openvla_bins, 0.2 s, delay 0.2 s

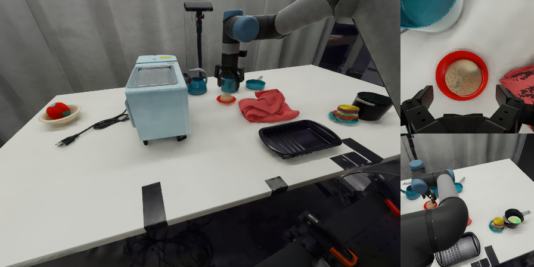R 137 -228 800, 3 80 60, 81 33 -49, 85. Camera 379, -3 -80 -60

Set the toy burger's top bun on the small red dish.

128 128 128 128 128 128 255
